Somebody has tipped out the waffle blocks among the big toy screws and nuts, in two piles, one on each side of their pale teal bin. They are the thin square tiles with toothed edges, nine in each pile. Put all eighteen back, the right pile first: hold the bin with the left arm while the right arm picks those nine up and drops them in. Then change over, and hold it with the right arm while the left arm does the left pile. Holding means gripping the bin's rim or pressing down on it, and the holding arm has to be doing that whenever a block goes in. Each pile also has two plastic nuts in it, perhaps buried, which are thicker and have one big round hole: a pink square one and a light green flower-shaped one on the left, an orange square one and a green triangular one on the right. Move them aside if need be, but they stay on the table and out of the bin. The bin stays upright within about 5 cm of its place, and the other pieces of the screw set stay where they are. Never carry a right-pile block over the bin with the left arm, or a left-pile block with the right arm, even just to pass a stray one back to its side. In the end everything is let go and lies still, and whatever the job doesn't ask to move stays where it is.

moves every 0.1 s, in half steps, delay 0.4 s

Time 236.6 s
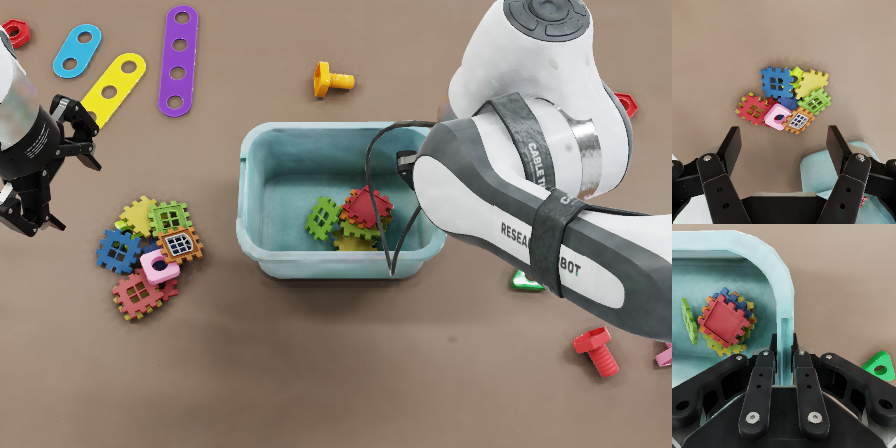C568 R529694336488599500599512500014e585586235 L425677328509600498539498592077e393581215

L498498494
L502500498
L502502504
L502502506
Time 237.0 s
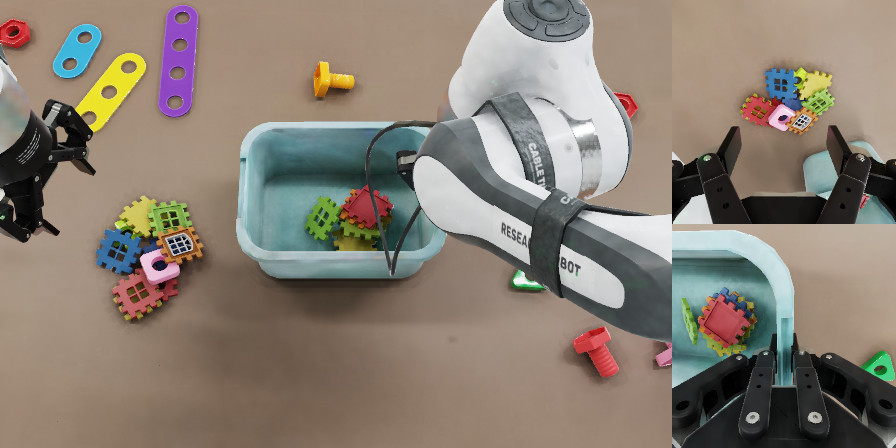C568 R529694336488599500599512500014e585586235 L423677326509600499539498592077e393581213

L502502506
L500502506
L500502506
L502502506
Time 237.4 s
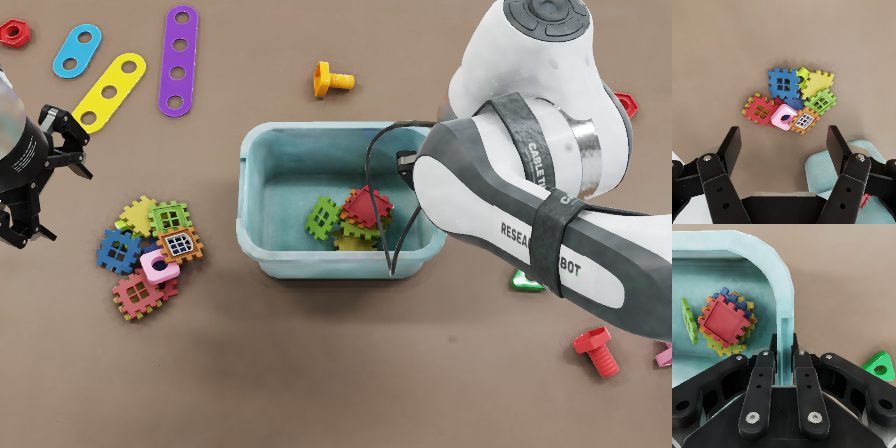C568 R529694336488599500599512500014e585586235 L423676325509600500540496592077e393581211

L502502506
L502502506
L502502506
L502502506
L502500506
L502498504
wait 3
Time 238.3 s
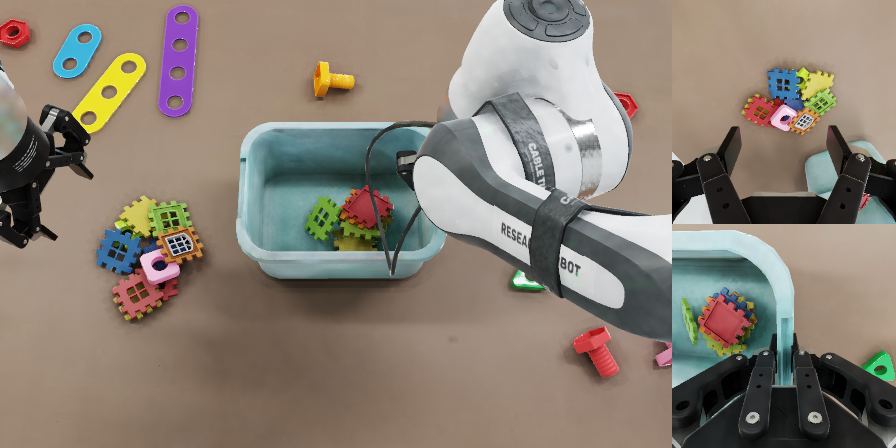C568 R529694336488599500599512500014e585586235 L423677325509600500540497592077e393581211

hold
hold
L499528492506498500500
L499556488512498499500
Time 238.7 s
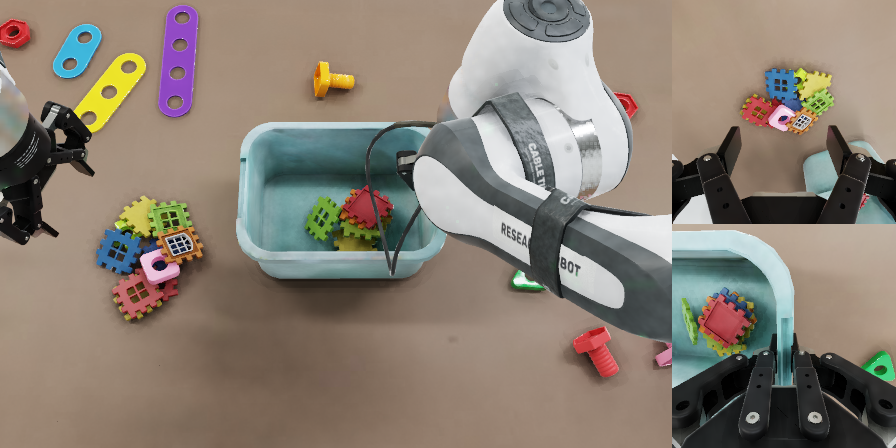C568 R529694336488599500599512500014e585586235 L424677326509600500540497592077e393581212

L499582482518498499500
L498596474520498499500
L496598470522498499500
L496594470524498497500
L496560472518498497500
L499554478516500497500
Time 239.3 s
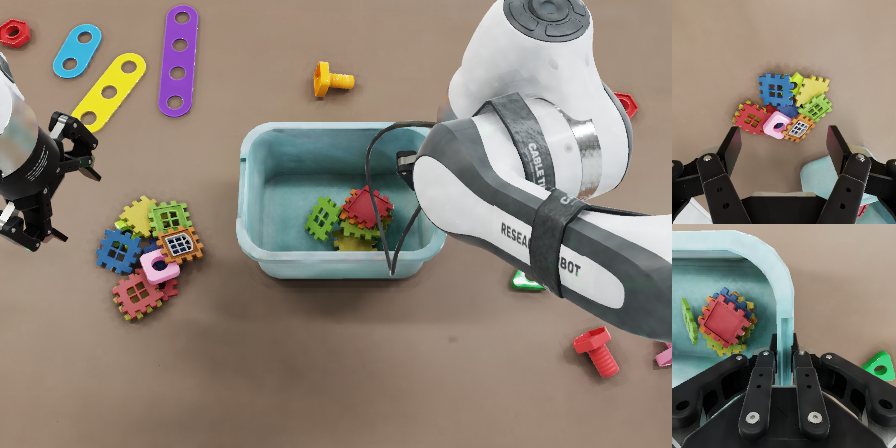C568 R529694336488599500599512500014e585586235 L424684327509599505539492592077e393581212

L503546486516500499500
L505546490516502499500
L507536490512502499500
L507536492510502497500
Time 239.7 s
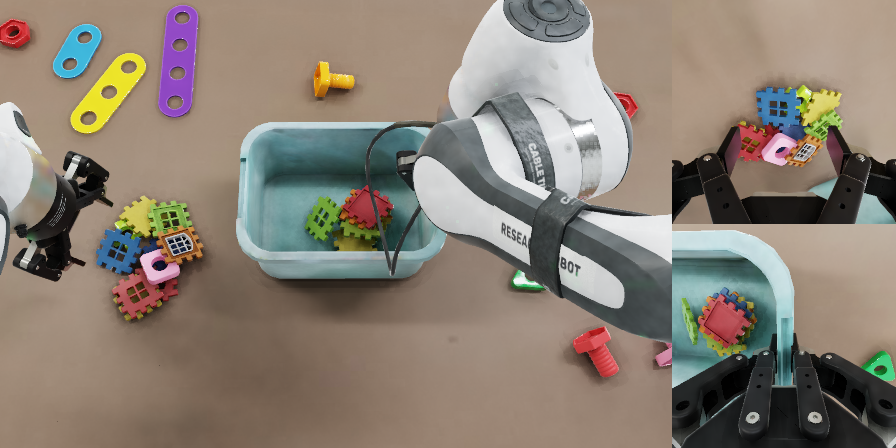C568 R529694336488599500599512500014e585586235 L423698325510598514537483591077e394581212

L510532497508502498500
L510530499508502498500
L510530499508504499500
L510528497508504499500
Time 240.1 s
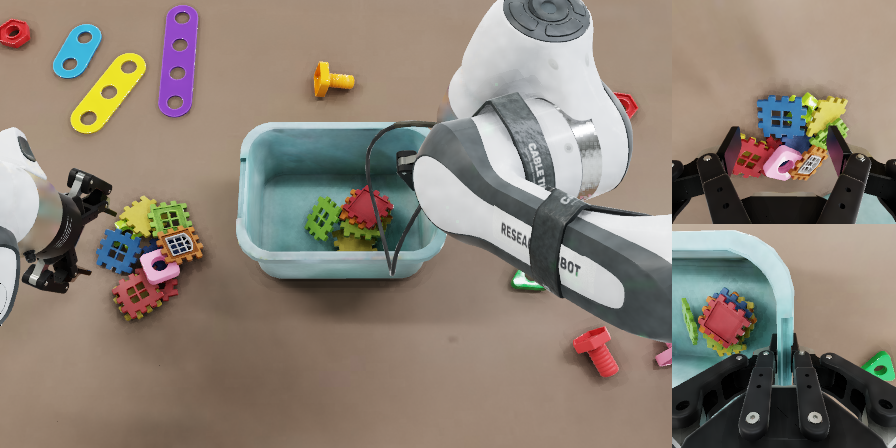C568 R529694336488599500599512500014e585586235 L423703324510597521537477590077e394581213

L512526495506504500500
L512524495506504500500
L512522495506504498500
L510516495
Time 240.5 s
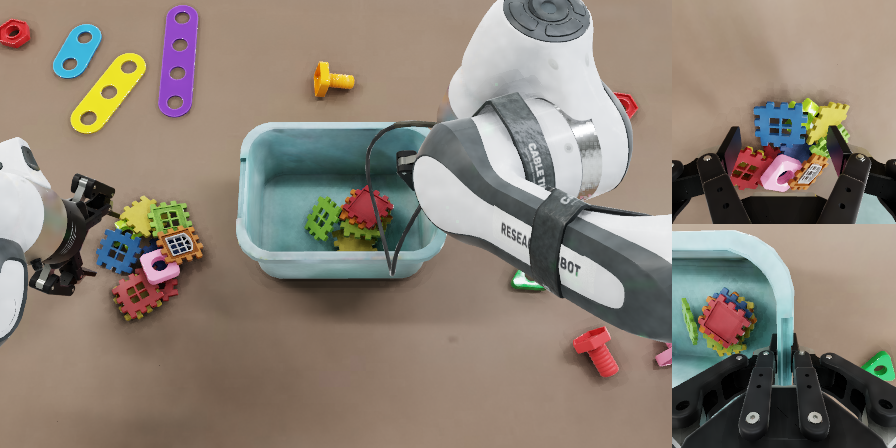C568 R529694336488599500599512500014e585586235 L423707325511596524536474590077e395581215

L510512493
L507508492
L505504492
L505504492
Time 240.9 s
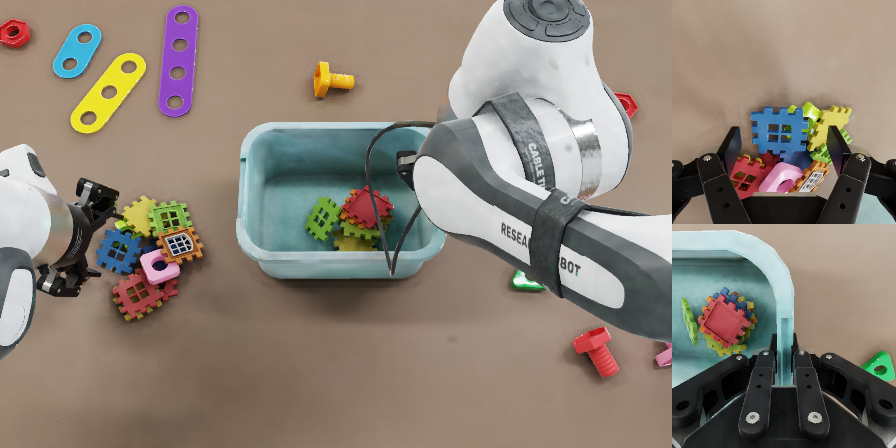C568 R529694336488599500599512500014e585586235 L424710326511596526536472589077e395581218

L505504492
L505502492
L502502494
hold
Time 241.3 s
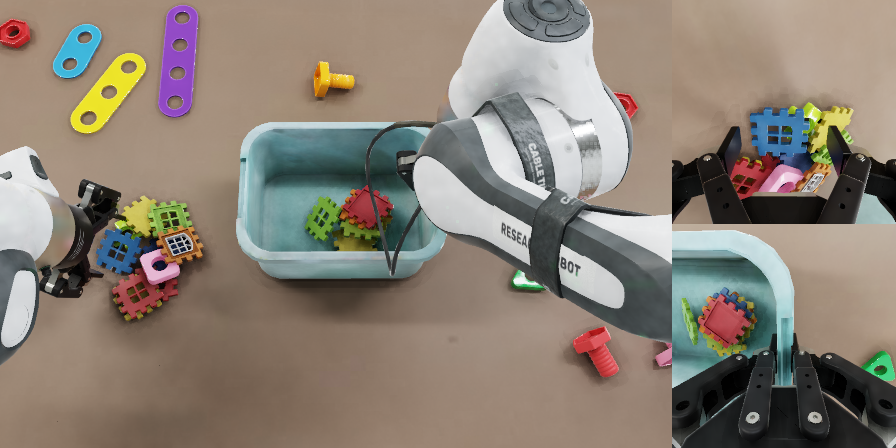C568 R529694336488599500599512500014e585586235 L424711326511596527536471589077e395581219

hold
hold
L500496500
L500496500
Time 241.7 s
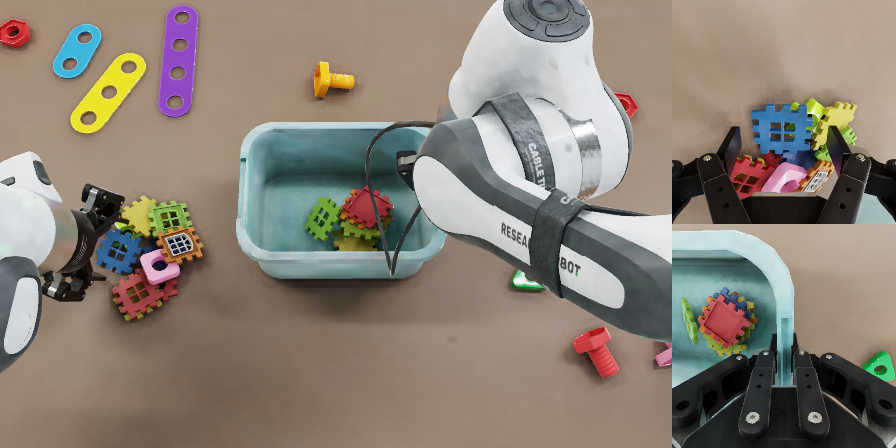C568 R529694336488599500599512500014e585586235 L425712325512596527537470588077e395581219

L500496500
L500496500
L500496500
L500496500
L500496500
L500496500
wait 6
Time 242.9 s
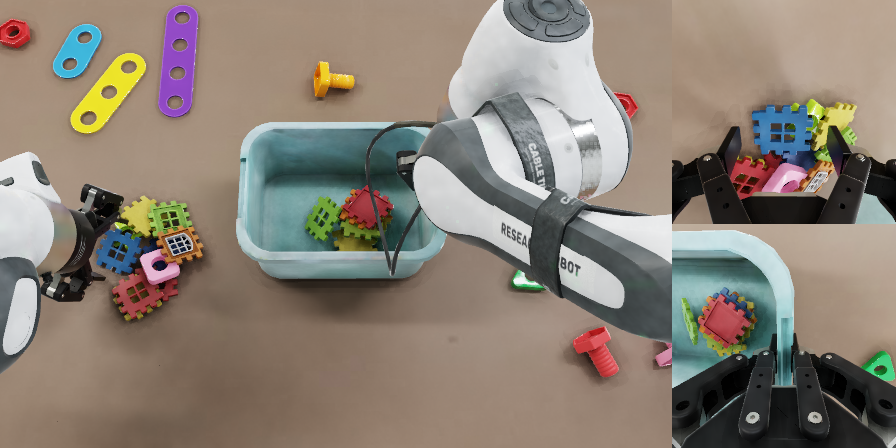C568 R529694336488599500599512500014e585586235 L425711325512595527537470588077e395581219

hold
L502504498
L502508498
L502510498
L502514500
L504516500
L504518502
L504520504
L504522506
L506524508
L507526510
L507530510
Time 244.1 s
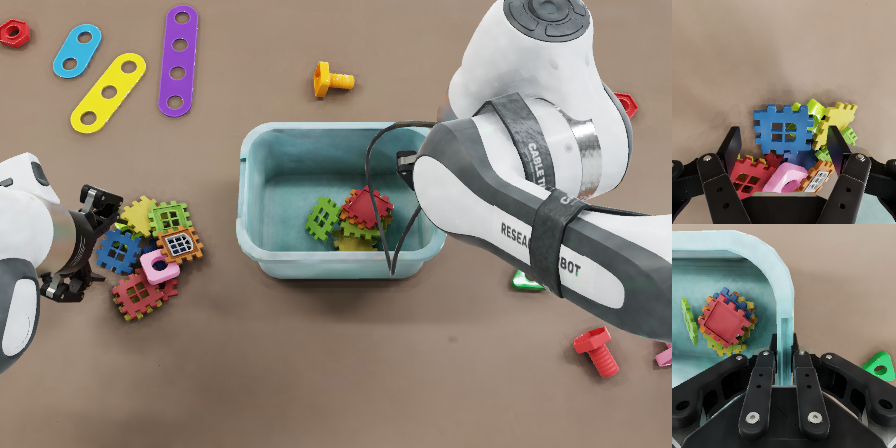C568 R529694336488599500599512500014e585586235 L425712325512595527537470588077e395581219

L507530512
L507530512
L507530512
L507530512
L507528514
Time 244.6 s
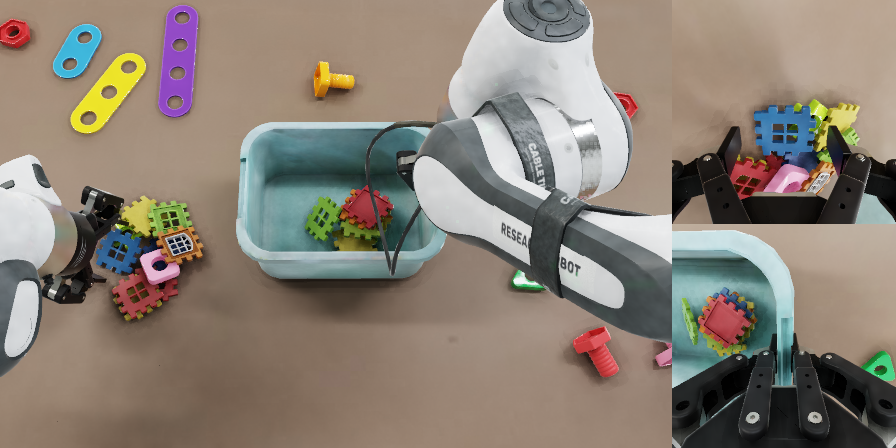C568 R529694336488599500599512500014e585586235 L425712325512595527537470588077e395581220

L507528514
L505530514
L505532514
L505536514
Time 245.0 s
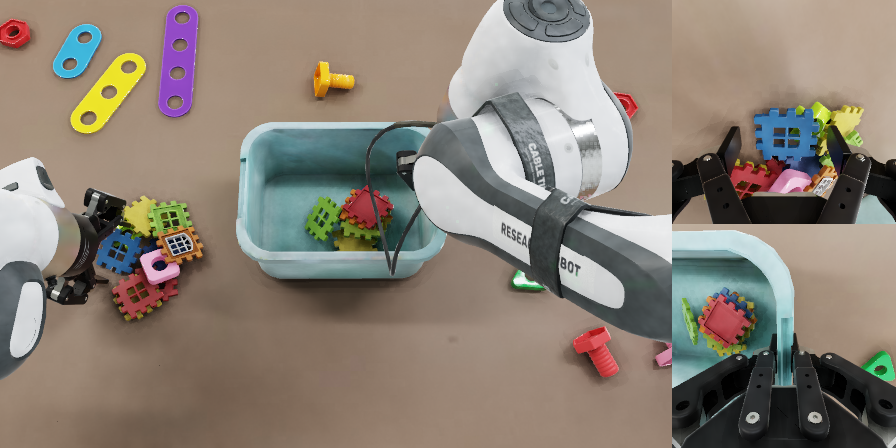C568 R529694336488599500599512500014e585586235 L425714325512595527537470588077e396581222

L500500500500500500500
hold
hold
hold
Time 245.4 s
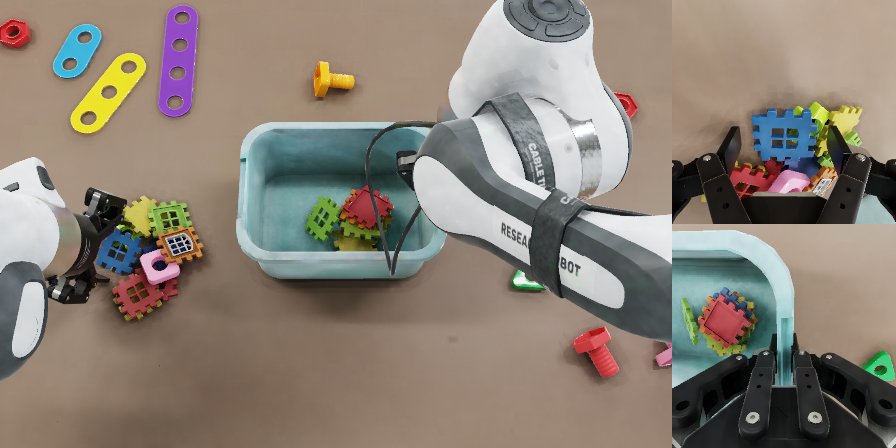C568 R529694336488599500599512500014e585586235 L425714326512595528537469588077e396581222

L500498500
L500496498498500502500
L500496498
L500494500
L500496500
hold
L500500502498500502488
L498500502498500502488
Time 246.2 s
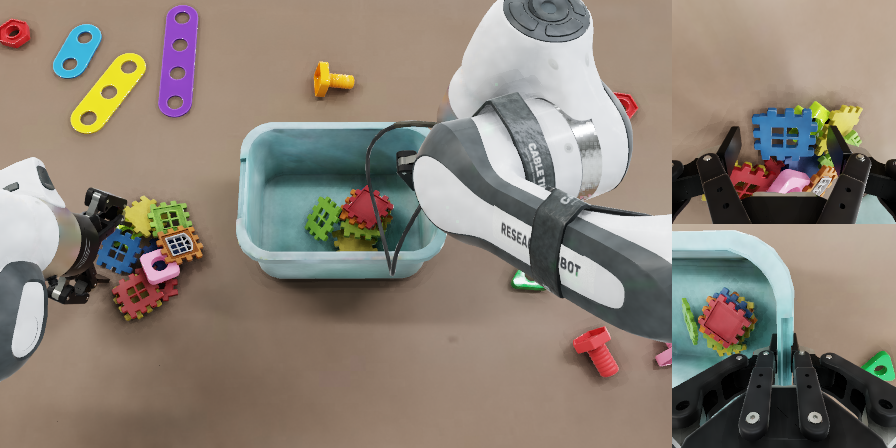C568 R529694336488599500599512500014e585586235 L425714325513595528537469588077e396581222

L498500504498500502482
L498500504500500502493
L496500506500500502471
L496500504500498502477
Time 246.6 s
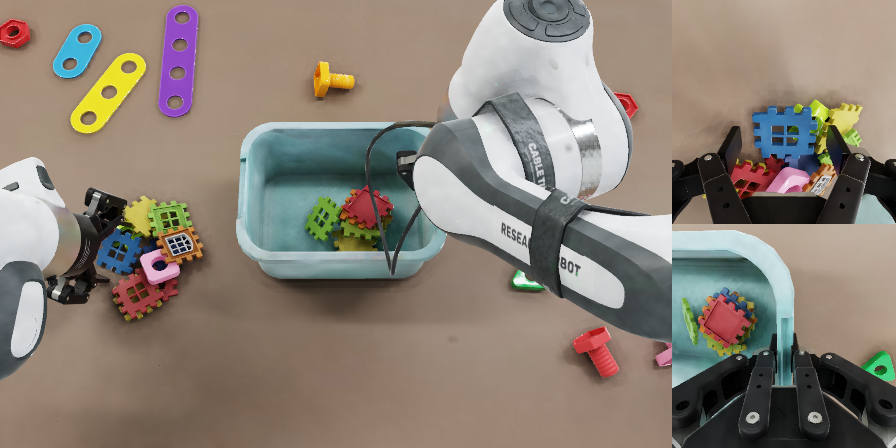C568 R529694336488599500599512500014e585586235 L425714325513595527537470588071e396581221

L496502502500498500479
L498502502500500500486
L500492500500500500486
L500482500500500500486
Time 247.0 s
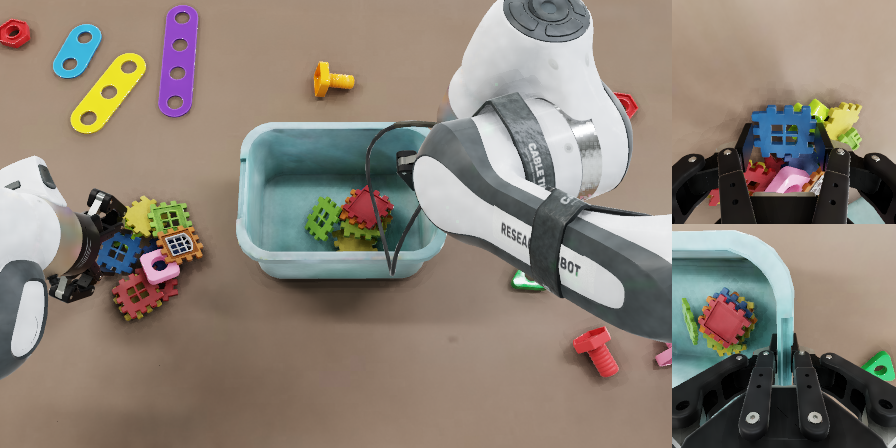C568 R529694336488599500599512500014e585586235 L425714325512595527537470588053e396581221

L500444500496500502490
L500410500492500502490
L502380500486500507490
L502366498481500509490
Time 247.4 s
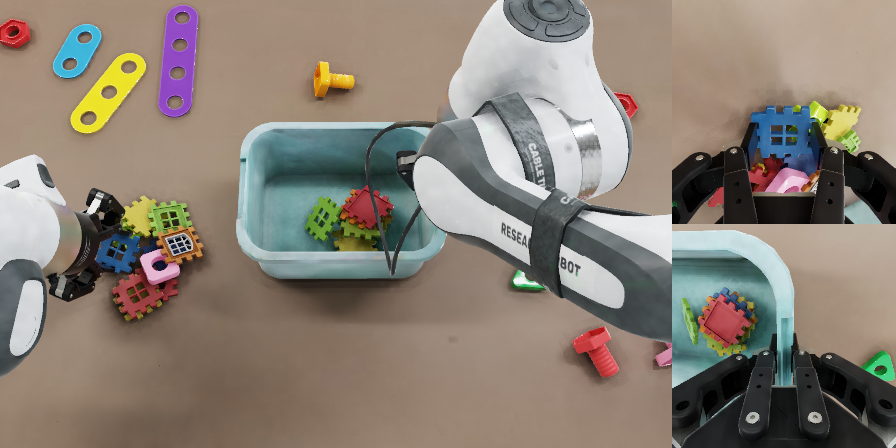C568 R529694336488599500599512500014e585586235 L425713326512596527537470588050e396581221

L502366496477500511490
L504372500475500512490
L506380504473500512490
L510386507471502512490
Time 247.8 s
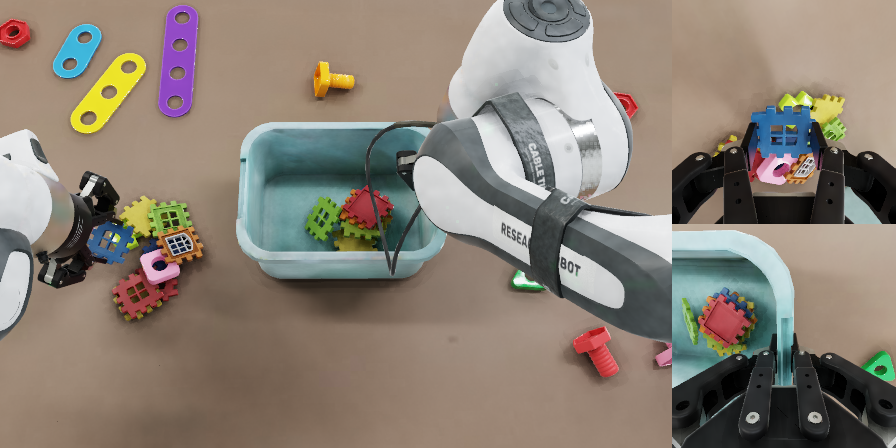C568 R529694336488599500599512500014e585586235 L425702326509597521538477590050e395581214

L513426509478502507490
L515466515486502503490
L515504517492502501490
L513522515494502498490
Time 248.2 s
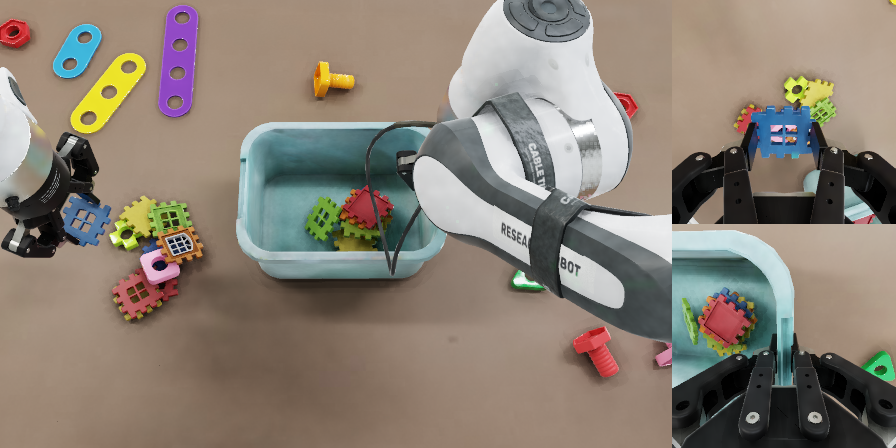C568 R529694336488599500599512500014e585586235 L424681324502600507538492592050e394582207

L515524513
L515518513
L515512513
L513506511
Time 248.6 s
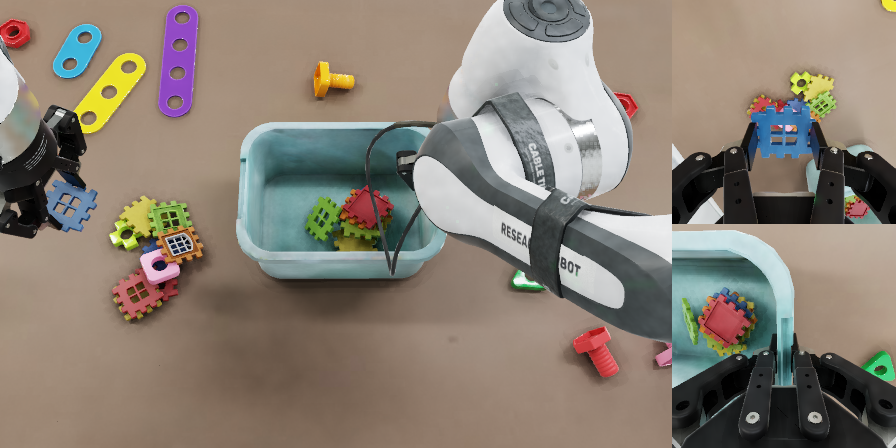C568 R529694336488599500599512500014e585586235 L424672324499600501538499593050e395581208

L508502507
L506500504
L504498500
L504498498
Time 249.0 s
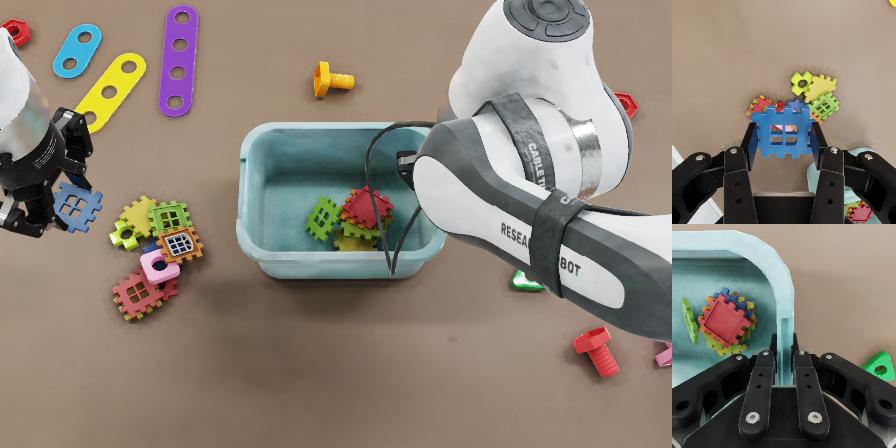C568 R529694336488599500599512500014e585586235 L425674324499600499538501592050e395581211

L504498496
L504498496
L504500496
L504500494
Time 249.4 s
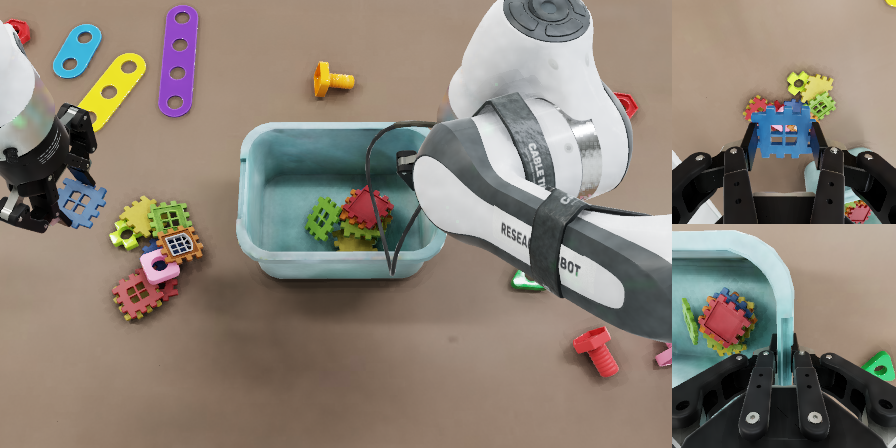C568 R529694336488599500599512500014e585586235 L425675326499600499538501592050e395581213

L504500494
L504500494
L502500494
L500500496
L500500496
L498500496
L498500496
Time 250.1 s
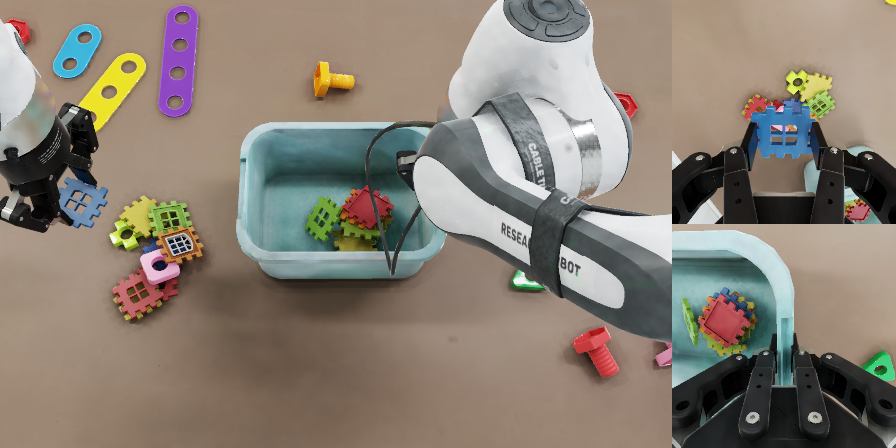C568 R529694336488599500599512500014e585586235 L426674326500600499539501592050e395581213

L498500496
hold
hold
hold
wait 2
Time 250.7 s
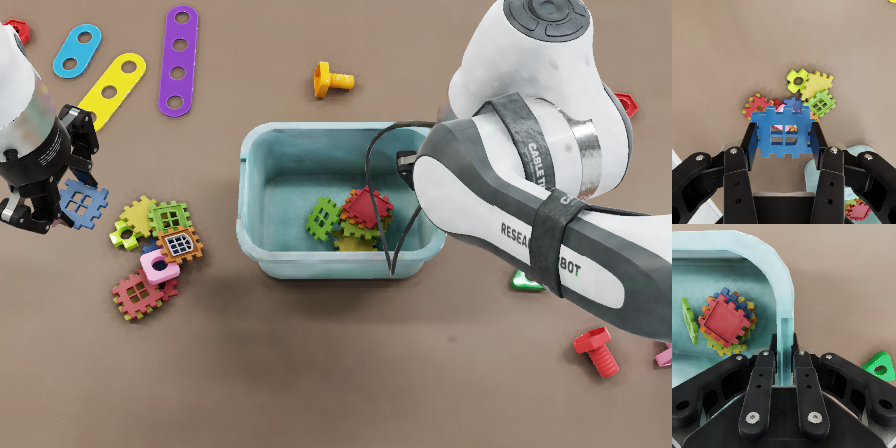C568 R529694336488599500599512500014e585586235 L426675325500600499539500592050e395581212

hold
L527502508500516500490
L555504515500532500490
L577506521500542500490
L592508528498548502490
L596512536496550502490
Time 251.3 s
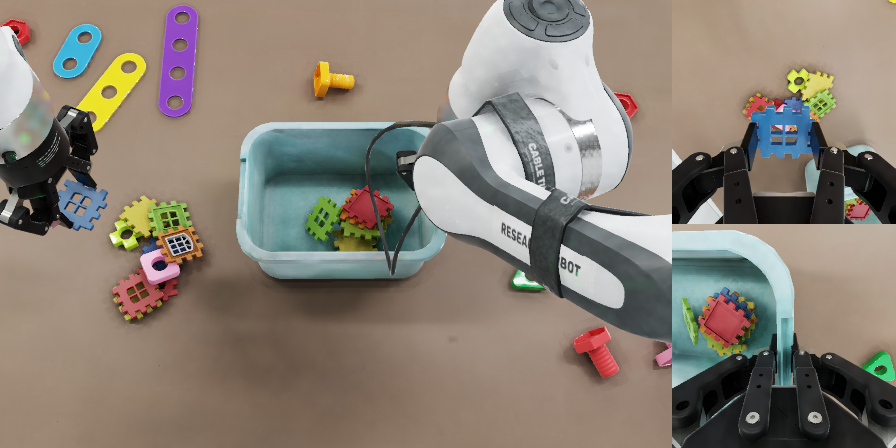C568 R529694336488599500599512500014e585586235 L426674325500600500540500592050e395581212

L599514542496550502490
L597516546496550502490
L597516548496550502490
L595514548496550504490
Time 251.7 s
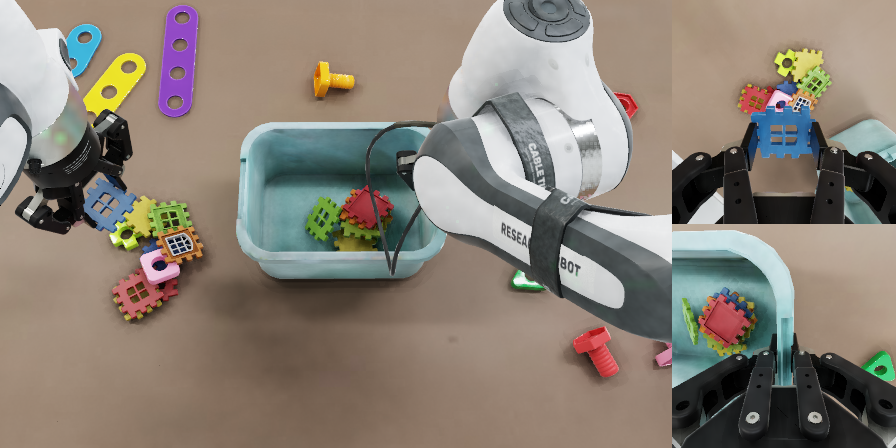C568 R529694336488599500599512500014e585586235 L435674325501600502558498582050e396581214

L595514548496550504490
L595514546498552504490
L593514546498552506490
L591516548498552506490
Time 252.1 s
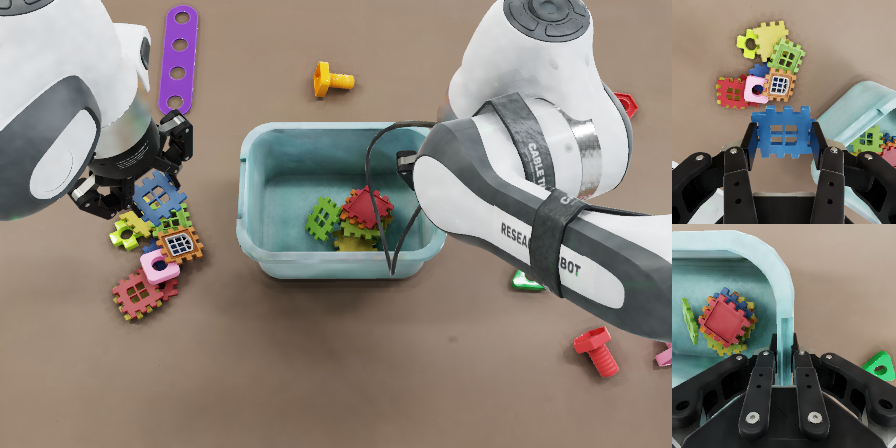C568 R529694336488599500599512500014e585586235 L449675328502600501577498564050e398581221

L589516549499552508490
L587516551501552508490
L585516549501552510490
L585518549499552510490
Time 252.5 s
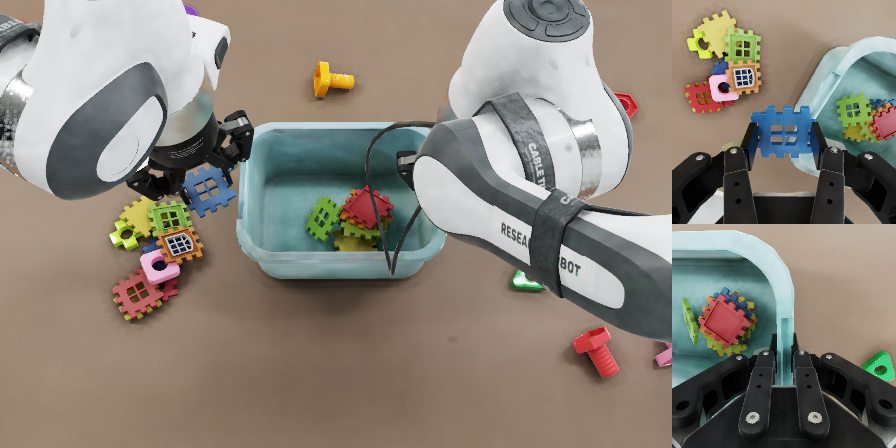C568 R529694336488599500599512500014e585586235 L464676331503600500591497541050e402582230

L585520547499552510490
L581532547499546510490
L577546547499538510490
L559568542499524508490
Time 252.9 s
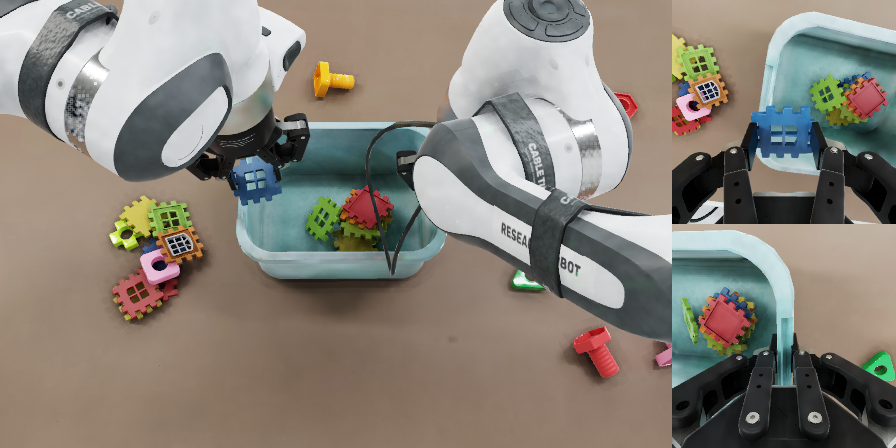C568 R529694336488599500599512500014e585586235 L478677334504600501599496516050e407585238

L542584537499514508490
L522596535499506508490
L510600533500504506490
L504582530502502506490
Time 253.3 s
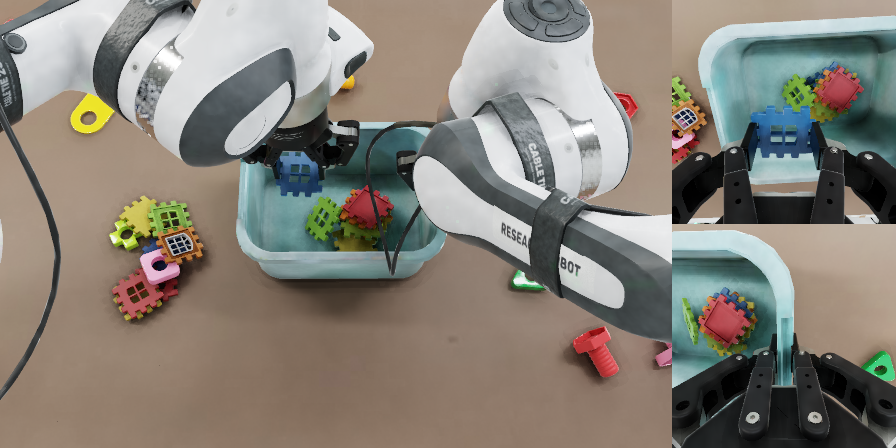C568 R529694336488599500599512500014e585586235 L490680337503600500600497493050e412588247

L500564526502502506490
L495540520504502508520
L493524518504500508520
L493472518504500506520
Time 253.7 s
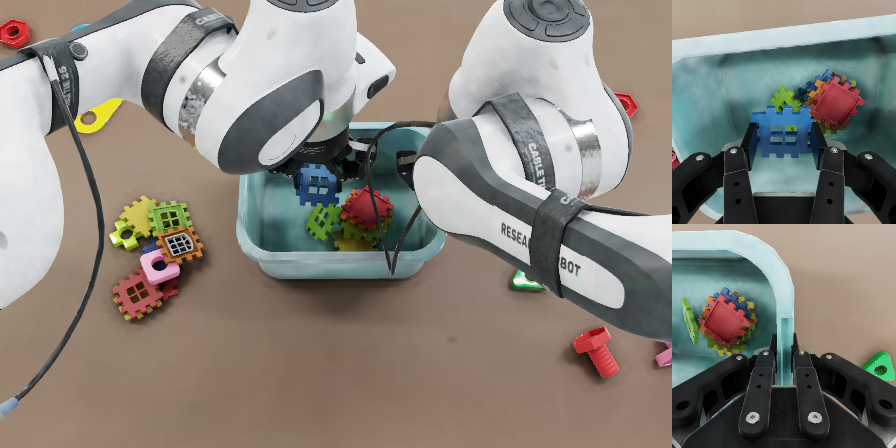C568 R529694336488599500599512500014e585586235 L494692339503600498599497489050e415592253

L493428516504500506511
L468398504504512506500
L443382488502524504500
L420412471500532504507
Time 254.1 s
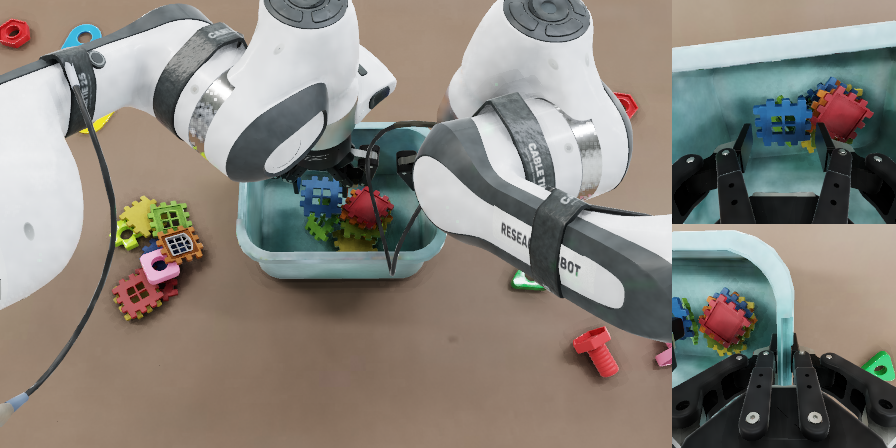C568 R529694336488599500599512500014e585586235 L495697340502600498599497489064e416594255

L403448462498534502507
L399484456498532500507
L397504450496530500500
L399510450498530498500
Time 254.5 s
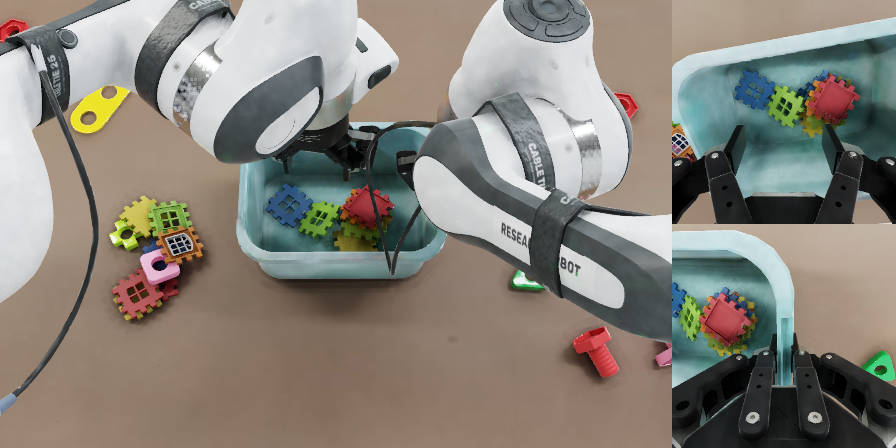C568 R529694336488599500599512500014e585586235 L493683340502600501598498481070e414591251

L403508454500530498500
L403504454502532498500
L401502454502532498500
L405500454504530498500
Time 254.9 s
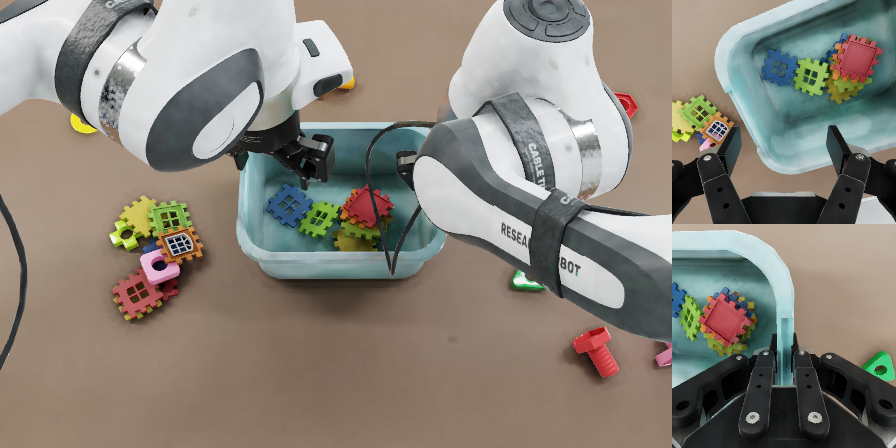C568 R529694336488599500599512500014e585586235 L480678334503600500593497464077e408585240

L405500454504530498500
L405500454504532498500
L409500456504532498500
L409498456504532498500
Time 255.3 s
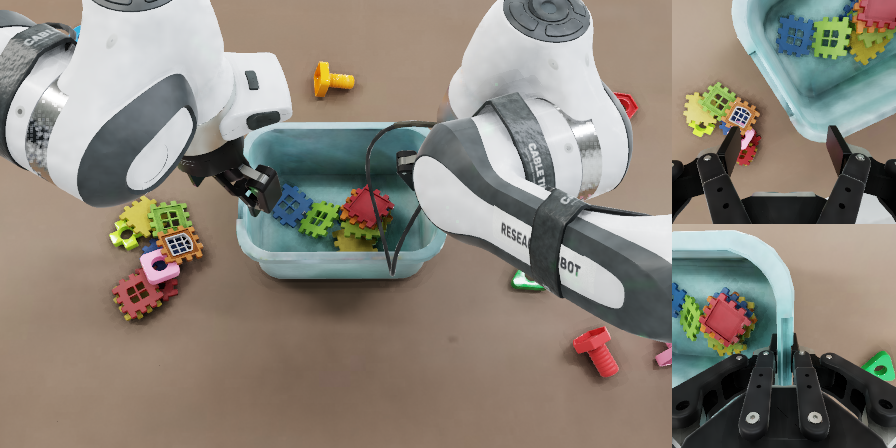C568 R529694336488599500599512500014e585586235 L467678328504600499585496448077e402582229

L409498456504532498500
L415498459504530498500
L436498468504520498500
L446498473502516498500
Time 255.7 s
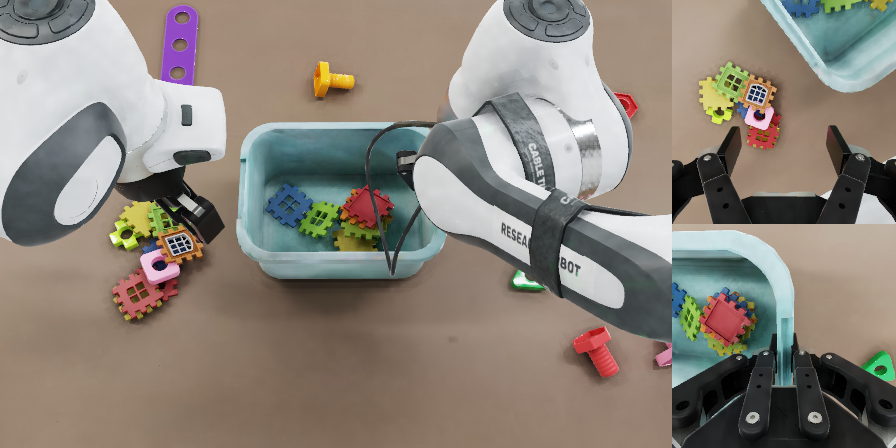C568 R529694336488599500599512500014e585586235 L454678321506600499575495434077e397581218

L454498477502516500500
L459498481502514500500
L461498482502512500500
L465498484500510500500
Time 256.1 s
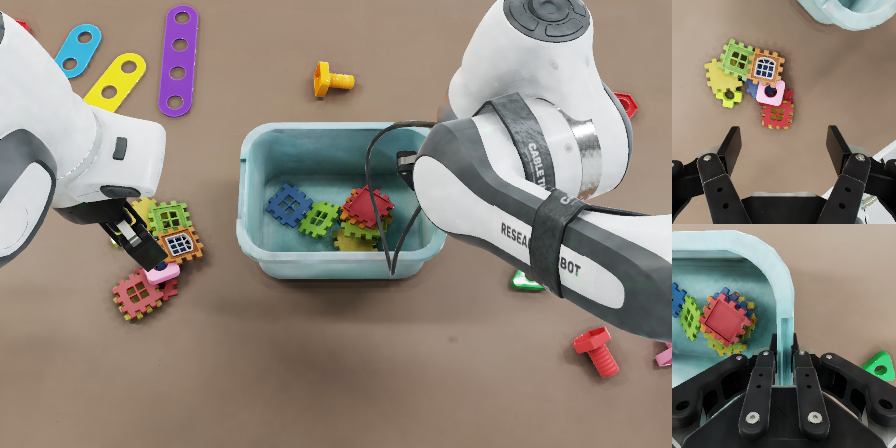C568 R529694336488599500599512500014e585586235 L442677316507600500564495424077e393581208

L469496486500510500500
L473496488500508502500
L475496488500506502500
L475496488500506502500
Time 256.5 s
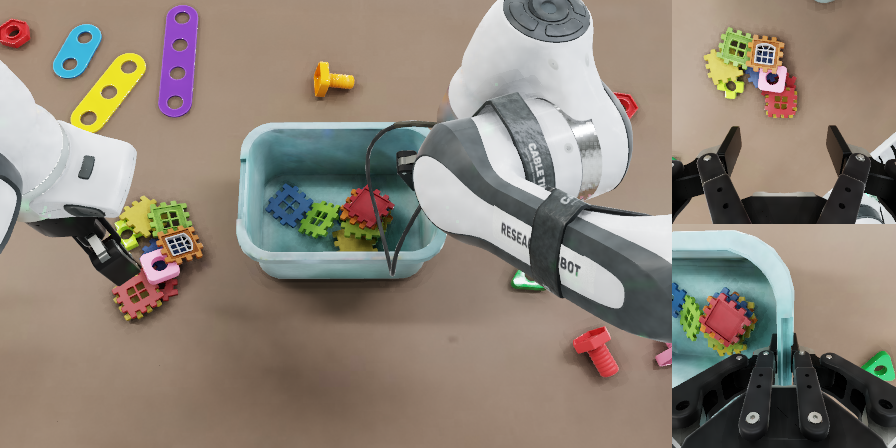C568 R529694336488599500599512500014e585586235 L437677313509600500558495419077e391582204

L475496488500506502500
L479494491
L484494493
L488494495
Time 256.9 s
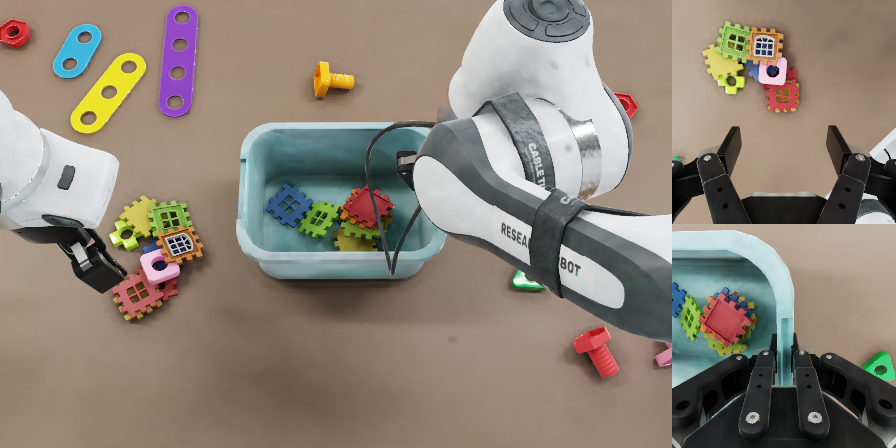C568 R529694336488599500599512500014e585586235 L434677312509600500555495416077e389583201

L490496497
L490496497
L490496497
L490496497
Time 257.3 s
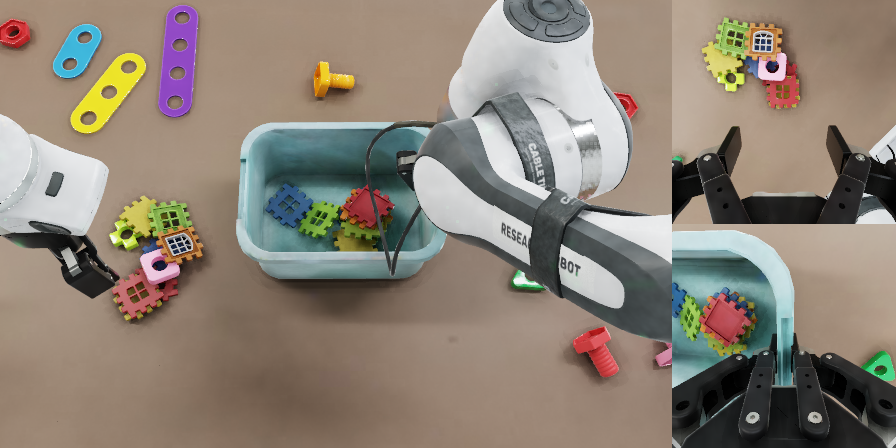C568 R529694336488599500599512500014e585586235 L433677311510599501553495415077e389583199

L490496499
L492496501
L494496502
L498498502
hold
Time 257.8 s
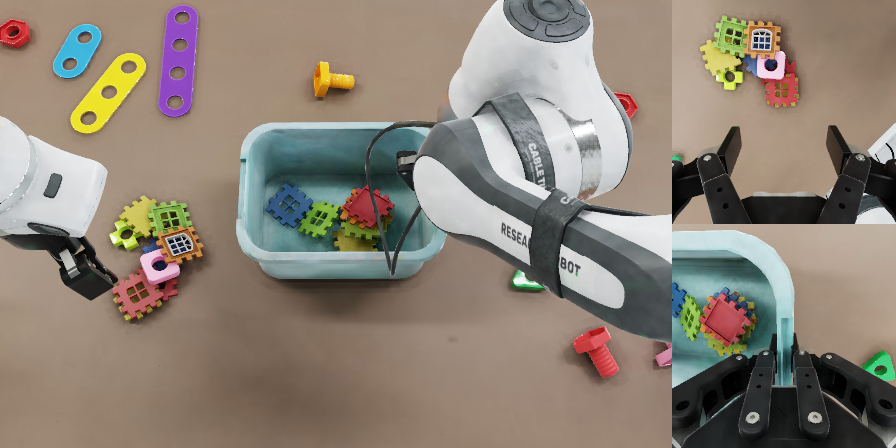C568 R529694336488599500599512500014e585586235 L432677310510600500553495415077e389583199

hold
hold
L498500504
L498500504
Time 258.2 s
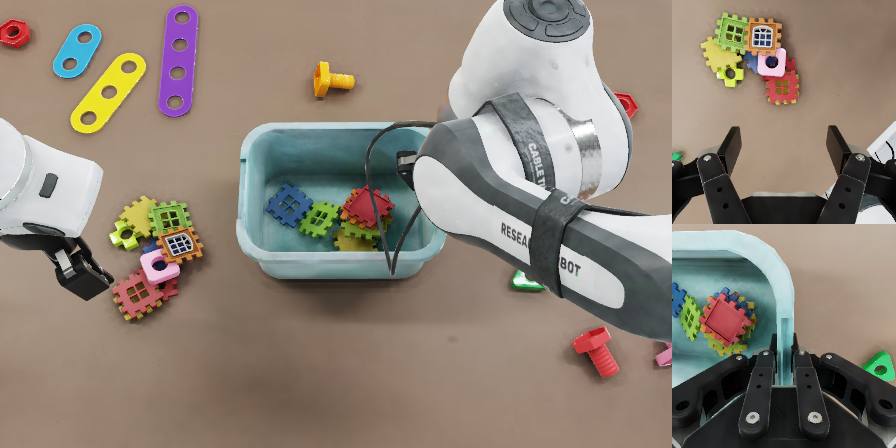C568 R529694336488599500599512500014e585586235 L432677310509600500553495415077e389583198

L498500504
L498500504
hold
hold
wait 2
